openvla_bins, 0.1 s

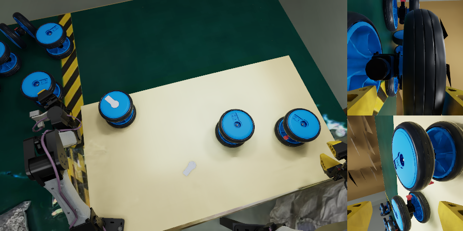R 545 125 795, -31 -63 71, 12 71 69, 66. L -542 -84 962, -66 -69 31, -2 -39 -92, 60. Camera 956, 0 -36 -93

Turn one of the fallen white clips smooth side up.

108 125 133 118 120 122 181 134 136 125 127 129 127 180
